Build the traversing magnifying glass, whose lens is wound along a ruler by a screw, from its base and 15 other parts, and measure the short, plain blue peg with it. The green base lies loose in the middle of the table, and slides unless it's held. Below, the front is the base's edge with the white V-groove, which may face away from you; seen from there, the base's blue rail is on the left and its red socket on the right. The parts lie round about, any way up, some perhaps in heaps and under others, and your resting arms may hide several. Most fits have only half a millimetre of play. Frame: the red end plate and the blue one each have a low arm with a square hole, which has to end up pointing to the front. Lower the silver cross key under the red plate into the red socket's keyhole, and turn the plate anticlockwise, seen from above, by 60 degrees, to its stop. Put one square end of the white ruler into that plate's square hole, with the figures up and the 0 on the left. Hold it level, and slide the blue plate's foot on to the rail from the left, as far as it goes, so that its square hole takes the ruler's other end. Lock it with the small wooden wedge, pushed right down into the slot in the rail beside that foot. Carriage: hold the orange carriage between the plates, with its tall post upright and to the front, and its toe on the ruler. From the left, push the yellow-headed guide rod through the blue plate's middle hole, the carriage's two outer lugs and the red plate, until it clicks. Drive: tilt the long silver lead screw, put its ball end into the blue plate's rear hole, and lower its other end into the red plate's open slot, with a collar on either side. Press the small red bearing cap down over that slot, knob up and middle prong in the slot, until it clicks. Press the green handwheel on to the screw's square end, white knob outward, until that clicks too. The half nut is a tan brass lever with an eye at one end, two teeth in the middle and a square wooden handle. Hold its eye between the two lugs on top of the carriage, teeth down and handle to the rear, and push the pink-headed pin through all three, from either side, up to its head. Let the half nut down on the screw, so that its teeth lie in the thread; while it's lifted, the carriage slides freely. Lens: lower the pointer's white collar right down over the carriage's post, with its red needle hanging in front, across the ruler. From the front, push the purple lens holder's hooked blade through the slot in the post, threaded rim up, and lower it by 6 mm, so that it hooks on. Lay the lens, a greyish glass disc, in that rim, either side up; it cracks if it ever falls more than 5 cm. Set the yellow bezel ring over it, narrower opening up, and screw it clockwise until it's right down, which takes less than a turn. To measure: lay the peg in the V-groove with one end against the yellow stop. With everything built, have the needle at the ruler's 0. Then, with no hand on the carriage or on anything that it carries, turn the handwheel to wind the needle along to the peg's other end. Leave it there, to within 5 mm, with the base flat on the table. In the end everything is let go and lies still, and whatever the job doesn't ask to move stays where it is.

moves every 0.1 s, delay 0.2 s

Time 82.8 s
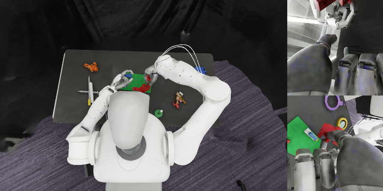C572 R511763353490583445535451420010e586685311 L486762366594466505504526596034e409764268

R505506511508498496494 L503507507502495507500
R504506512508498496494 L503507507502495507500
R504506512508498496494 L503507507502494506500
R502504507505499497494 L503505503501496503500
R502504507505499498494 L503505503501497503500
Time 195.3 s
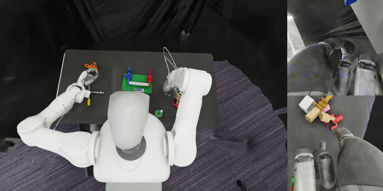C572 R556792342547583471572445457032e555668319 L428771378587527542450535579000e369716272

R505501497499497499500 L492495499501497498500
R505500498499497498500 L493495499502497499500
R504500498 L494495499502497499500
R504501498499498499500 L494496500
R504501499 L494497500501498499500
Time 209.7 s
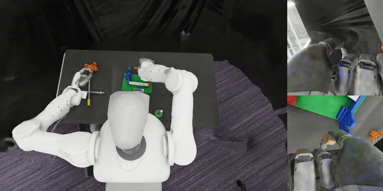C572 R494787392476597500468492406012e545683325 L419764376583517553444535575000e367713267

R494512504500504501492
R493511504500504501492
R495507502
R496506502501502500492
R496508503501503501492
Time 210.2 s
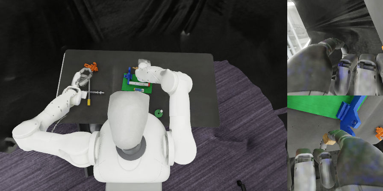C572 R491792394474597503462492408012e541690326 L419764376583517553444535575000e367713267

R495509502
R496507503501502501492
R496506502501503501492
R496506502
R496506502500502500492
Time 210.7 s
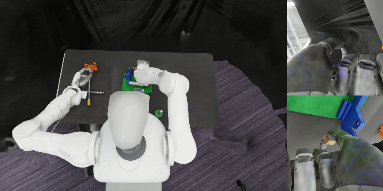C572 R489796396473596505458493410012e539695326 L419764376583517553444535575000e367713267

R497505501
R497504501500501500492
R498504502500502501492
R498504501
R498503501
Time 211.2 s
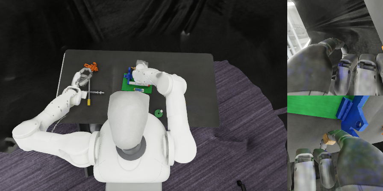C572 R488799397473596507455494411012e537698326 L419764376583517553444535575000e367713267

R498503501
R498503501500501500492
R498503500
R498502500501501500492
R498502501
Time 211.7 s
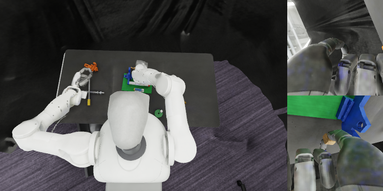C572 R487801397473596507454493412012e536700326 L419764376583517553444535575000e367713267

R498503501500501500492
R499503501
R499503501500501501492
R498503501
R498503501500501500492
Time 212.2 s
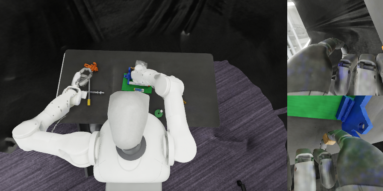C572 R486802398473596508452494412012e535702326 L419764376583517553444535575000e367713267

R498501500
hold
hold
hold
hold
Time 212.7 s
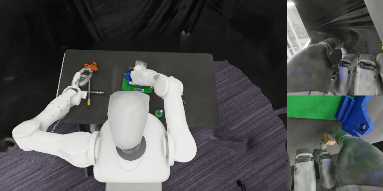C572 R486803398473596509451494413012e534703325 L419764376583517553444535575000e367713267

R500502500
R500504500
R500504499
R500503499500499501492
R500503500
R501504501
R500503500
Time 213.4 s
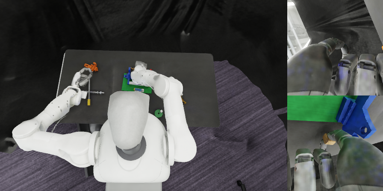C572 R486804398472596509452494413012e534705325 L419764376583517553444535575000e367713267

R499503499
R500503500501499500492
R500502500
R500503500
R500503500
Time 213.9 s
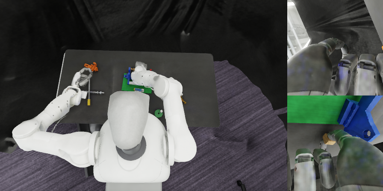C572 R486806398472595509452494412012e534706325 L419764376583517553444535575000e367713267

R500503500
R500503501
hold
hold
hold
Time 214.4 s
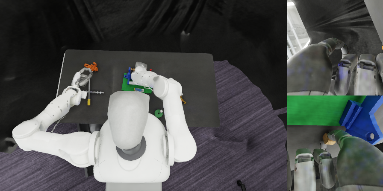C572 R486807398472595509452494412012e533708325 L419764376583517553444535575000e367713267

hold
R500500500500500500521
R500500500500500500521
R500500500500500500515
hold
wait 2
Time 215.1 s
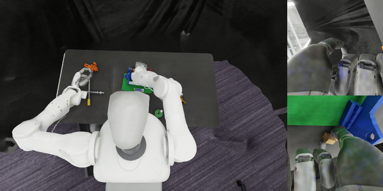C572 R486807398472595509452494412027e533708325 L419764376583517553444535575000e367713267

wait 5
L506500502501502504526
L511500505501504508526
L513500506501504510517
L509500505501503507500
L510500505501503507500
L512500505501504509500
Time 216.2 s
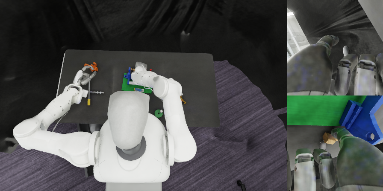C572 R486807398472595509452494412028e533708325 L423764378583525550444527579023e367713269

L513499506501505510500
L510500504501503507500
L510500504501503507500
L512500505501504509500
L513499506501504510500
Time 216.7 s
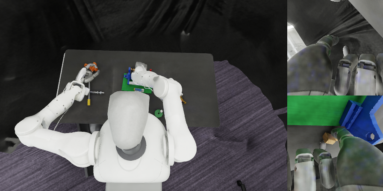C572 R486807398472595509452494412028e533708325 L428764380581537545446517583023e368714272

L510500505501503507500
L510500505501504507500
L512500505501504510500
L513499506501504510500
L510500504500504507500
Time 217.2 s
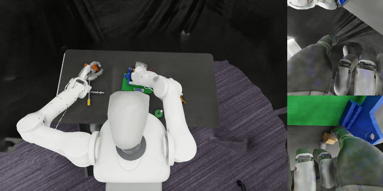C572 R486807398472595509452494412028e533708325 L434764383577549541450506587023e370714276

Re505503500 L510500504501504507500
Re505503500 L512500506501504509500
L513500506501504510500
L509500504501503507500
L510500504501503507500
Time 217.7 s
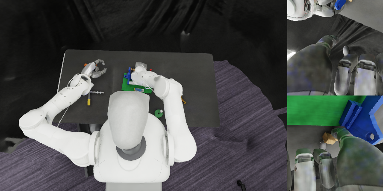C572 R486807398472595509452494412028e534708325 L441764385571560537457496590023e372714280

L512500505501504510500
L513500506501505510500
L510500505501503507500
L510500504501503507500
L512500505501504509500
